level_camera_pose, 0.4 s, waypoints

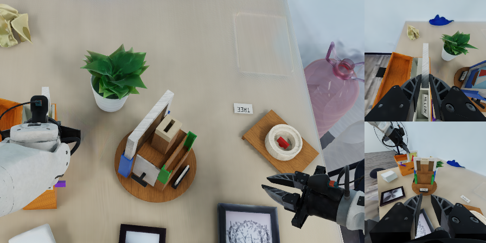R 377 938 364, -75 51 43, 49 -1 87, 19. L -119 951 465, -6 79 61, 99 -1 10, 15. Camera 1170, 17 87 47, 98 -19 0
R594734341425551543549499587019 L470738366494579561599499510015

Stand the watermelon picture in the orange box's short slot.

R594734341425551543549499587020 L471744366494579561599500510000
